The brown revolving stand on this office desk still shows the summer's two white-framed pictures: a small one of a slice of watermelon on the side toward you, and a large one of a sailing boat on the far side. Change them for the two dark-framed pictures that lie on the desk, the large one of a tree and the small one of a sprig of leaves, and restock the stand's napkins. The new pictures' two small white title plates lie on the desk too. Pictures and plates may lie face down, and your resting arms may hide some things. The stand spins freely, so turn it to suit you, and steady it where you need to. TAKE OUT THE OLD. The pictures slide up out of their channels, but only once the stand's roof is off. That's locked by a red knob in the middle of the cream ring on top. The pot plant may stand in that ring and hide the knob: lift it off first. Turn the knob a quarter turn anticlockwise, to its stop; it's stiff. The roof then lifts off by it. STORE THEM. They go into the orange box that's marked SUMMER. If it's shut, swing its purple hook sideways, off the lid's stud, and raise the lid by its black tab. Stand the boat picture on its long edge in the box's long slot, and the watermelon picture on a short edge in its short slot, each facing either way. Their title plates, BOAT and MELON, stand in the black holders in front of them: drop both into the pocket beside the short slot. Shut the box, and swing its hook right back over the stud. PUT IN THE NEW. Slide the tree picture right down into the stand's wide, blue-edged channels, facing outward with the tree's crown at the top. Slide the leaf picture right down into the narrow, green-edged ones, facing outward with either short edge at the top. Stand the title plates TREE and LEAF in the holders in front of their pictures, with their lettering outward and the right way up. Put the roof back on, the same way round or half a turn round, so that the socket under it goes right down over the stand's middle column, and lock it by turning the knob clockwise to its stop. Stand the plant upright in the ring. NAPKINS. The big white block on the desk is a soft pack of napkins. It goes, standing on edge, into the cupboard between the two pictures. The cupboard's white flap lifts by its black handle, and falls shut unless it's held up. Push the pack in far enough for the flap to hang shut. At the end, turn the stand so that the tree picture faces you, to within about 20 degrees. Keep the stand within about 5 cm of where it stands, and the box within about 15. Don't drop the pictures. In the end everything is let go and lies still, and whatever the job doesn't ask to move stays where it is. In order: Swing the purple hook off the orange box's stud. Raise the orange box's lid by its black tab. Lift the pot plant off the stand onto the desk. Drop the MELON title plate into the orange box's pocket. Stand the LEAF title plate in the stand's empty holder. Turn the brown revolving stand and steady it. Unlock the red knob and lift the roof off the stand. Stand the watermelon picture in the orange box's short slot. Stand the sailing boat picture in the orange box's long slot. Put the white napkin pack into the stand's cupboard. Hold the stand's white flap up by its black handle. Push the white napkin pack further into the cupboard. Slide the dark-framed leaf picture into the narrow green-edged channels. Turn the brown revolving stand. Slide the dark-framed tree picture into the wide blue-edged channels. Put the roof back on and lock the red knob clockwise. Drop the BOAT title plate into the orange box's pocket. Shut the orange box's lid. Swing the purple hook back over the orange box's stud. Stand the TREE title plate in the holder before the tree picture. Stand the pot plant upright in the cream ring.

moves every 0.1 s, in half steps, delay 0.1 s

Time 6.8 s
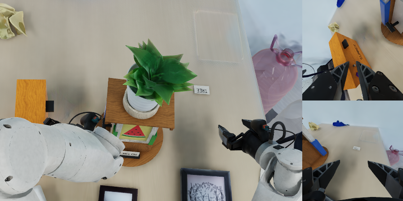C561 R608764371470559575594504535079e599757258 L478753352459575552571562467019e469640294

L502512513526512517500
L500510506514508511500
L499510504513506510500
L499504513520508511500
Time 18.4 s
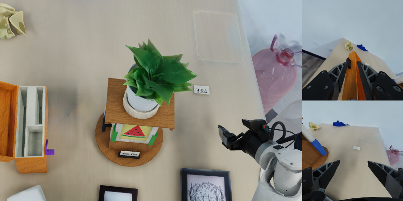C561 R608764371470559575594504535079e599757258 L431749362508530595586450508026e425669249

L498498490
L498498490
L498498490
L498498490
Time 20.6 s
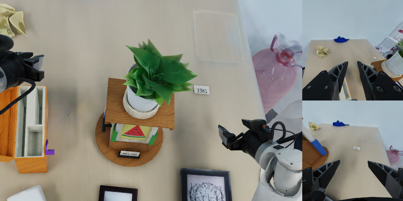C561 R608764371470559575594504535079e599757258 L471708382544556570590475463026e445638265

L662446487478538526500e573456540
L652458475481534523500e570464534
L634472468483530520500e564472529
L611482468486524517500e554480525
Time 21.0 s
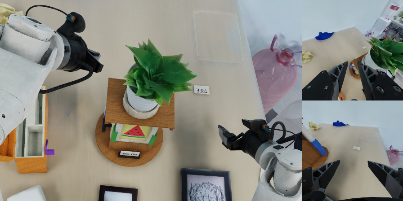C561 R608764371470559575594504535079e599757258 L503699378548574547581483444026e459630273

L582488473487518513500e541488518
L548494482493510507500e523494511
L517498494e510498504
hold
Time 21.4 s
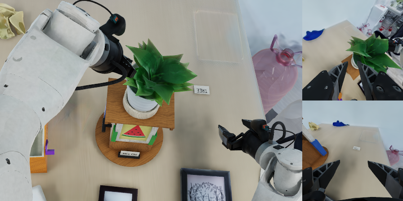C561 R608764371470559575594504535079e599757258 L517697373547580537576485437026e467627276

hold
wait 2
L507510504
L511518508
L514524511
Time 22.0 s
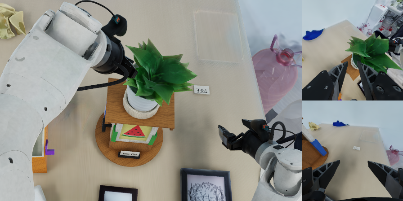C561 R608764371470559575594504535079e599757258 L518698374547580537576485437026e467627277

L514524511
L514522511
L512520511
L510518510
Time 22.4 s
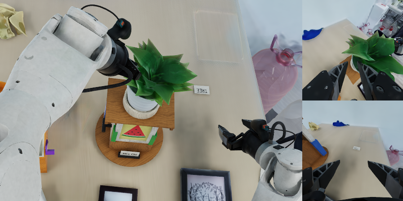C561 R608764371470559575594504535079e599757258 L520702376547581537576485437026e469628280

L509516508
L509514508
L509512508
L507510507
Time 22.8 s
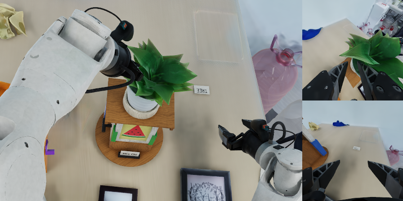C561 R608764371470559575594504535079e599757258 L522706377547581537576485437026e470629282

L507510507
L507510507
L506508506
L506506506
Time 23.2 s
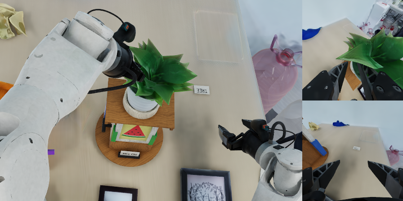C561 R608764371470559575594504535079e599757258 L523708378547581536576485437026e471630284

L506506506
L506506506
L506506506
L506506506
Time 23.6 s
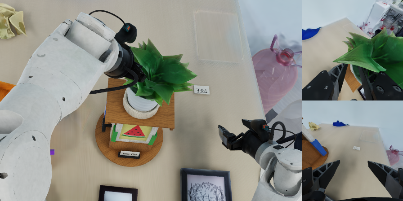C561 R608764371470559575594504535079e599757258 L524709379547581537576485437026e471631285

L506508506
L506508506
L504506504
L504506504
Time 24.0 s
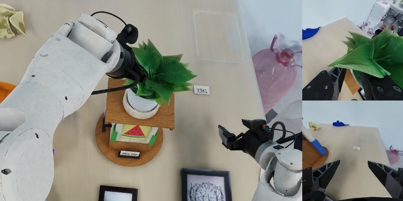C561 R608764371470559575594504535079e599757258 L525711379547581536576485437026e472631286

L504506507
L504504504
L503500503
hold
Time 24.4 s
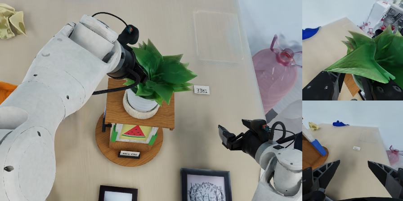C561 R608764371470559575594504535079e599757258 L526712380547581537576485437026e472632287

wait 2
L500500503500500500474
L500500503500500500474
L500500500500500500487
hold
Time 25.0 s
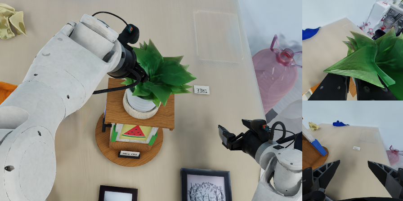C561 R608764371470559575594504535079e599757258 L526712380547580537576485437004e472632287

hold
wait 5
L500482500
L500466500
L501450504
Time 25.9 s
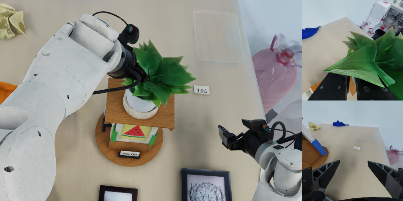C561 R608764371470559575594504535079e599757258 L526710380546581536576485437004e472631286

L501448504
L501466504
L503484503
L503496503
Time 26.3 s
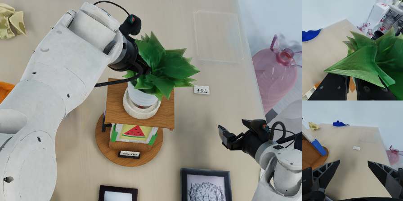C561 R608764371470559575594504535079e599757258 L525704380546581536576485437004e473630285

L503496503
L501494501
L501494501
L501496501
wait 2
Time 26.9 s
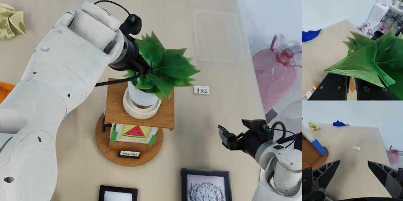C561 R608764371470559575594504535079e599757258 L526703380546581537576485437004e472631285

L499504524504494490497e492512511
L486514581511474466497e471538533
L454530622513454452497e456562549
L438540601508458463497e461558540
L463528544501480484497e481530520
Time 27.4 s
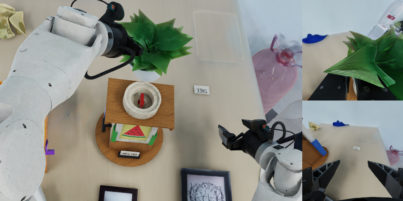C561 R608764371470559575594504535079e599757258 L523704395554567551581473449004e468636290

L490510510500494497497
hold
hold
hold
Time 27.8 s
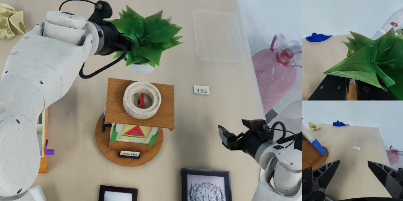C561 R608764371470559575594504535079e599757258 L518708400553563556584468456004e466640293

hold
L493512510499496499497e500508506
L472550534496486501497e508526527
L447602560492472509497e518550551
L426652571486462514497e527574567
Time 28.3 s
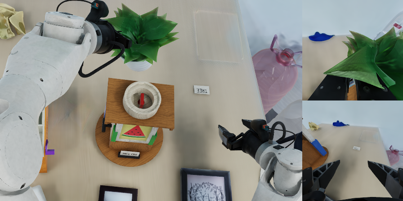C561 R608764371470559575594504535079e599757258 L514714405549564559587468463004e467644296

L418686565483458514497e532596573
L415702548483456517497e537610569
L421702524482460519497e536614557
L436682503483466517497e535608542
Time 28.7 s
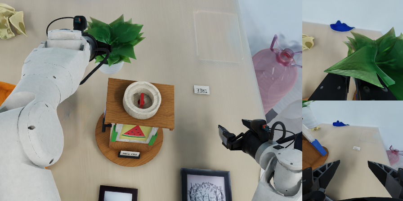C561 R608764371470559575594504535079e599757258 L498749418522574563597476494004e473661309

L453644491486474514497e529590528
L474590489492484509497e519558515
L490538496496494504497e509526506
L497508500
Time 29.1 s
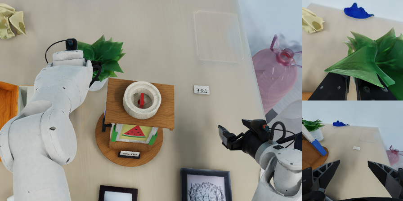C561 R608764371470559575594504535079e599757258 L489773417506580559598484512004e478677314

hold
hold
hold
L500504500
L500508500
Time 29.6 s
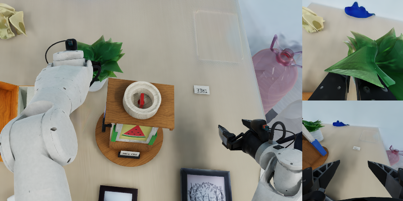C561 R608764371470559575594504535079e599757258 L489773417505581559598485512004e478678314

L499512499500500497497
L499512499e482518496
L496510501e479520496
L497506500
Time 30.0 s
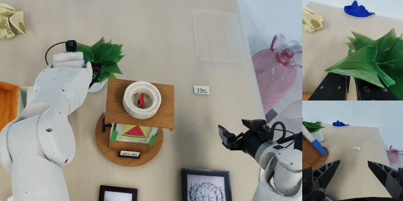C561 R608764371470559575594504535079e599757258 L489775417506581559598485512004e477680314

L499506499
L496508499
L497508500
L497508500
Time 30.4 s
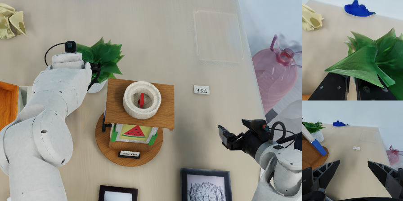C561 R608764371470559575594504535079e599757258 L489776417506581559598484512004e476681314

L500508500
L501510499
L500500500
L500500500
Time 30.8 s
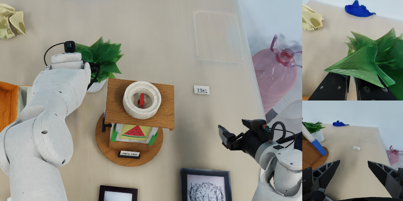C561 R608764371470559575594504535079e599757258 L489776418506580559598484513004e476682314

hold
hold
hold
L500502500500500500521
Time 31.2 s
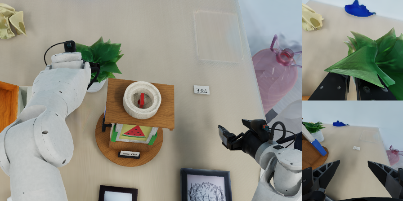C561 R608764371470559575594504535079e599757258 L489776418506581559598484512004e476682314

L500502500500500500521
L501502499500500500515
hold
hold
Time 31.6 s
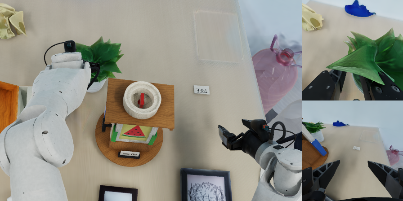C561 R608764371470559575594504535079e599757258 L489776418506580559598484512023e476681314

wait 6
L495468476
L494436452
L489414445
L493414444
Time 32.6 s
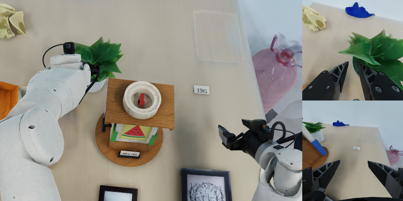C561 R608764371470559575594504535079e599757258 L488769411506581559598484513023e471673311

L495448468e461456471
L497480492e479492488
hold
hold
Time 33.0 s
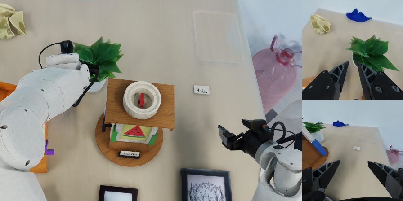C561 R608764371470559575594504535079e599757258 L488760406506580559598484512023e465663306

hold
hold
L499502496500500500540
L498504493500500503540
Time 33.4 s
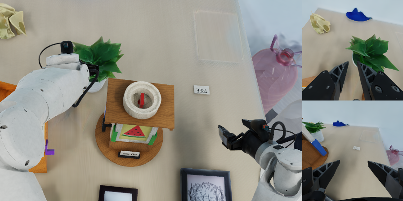C561 R608764371470559575594504535079e599757258 L488761405506580559598484512030e465663306

L498504493500502503532
L500502494500502503513
L500502494
L499502496e487506496
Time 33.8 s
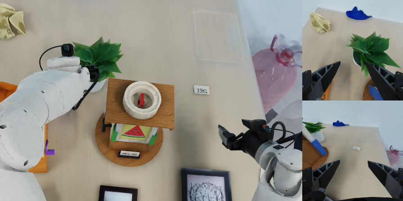C561 R608764371470559575594504535079e599757258 L488762404505581559598485511069e464663306

Le487508496
hold
hold
hold
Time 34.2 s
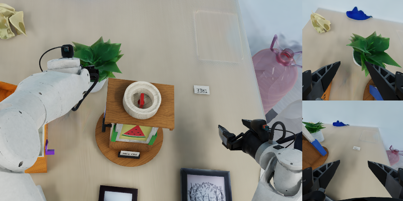C561 R608764371470559575594504535079e599757258 L488762404505581559598486512069e463664306

hold
L500502494500502503500e499498499
L500510480500504508500e497496497
L501518465502508513500e493492493
L505526446502512516500e490488490
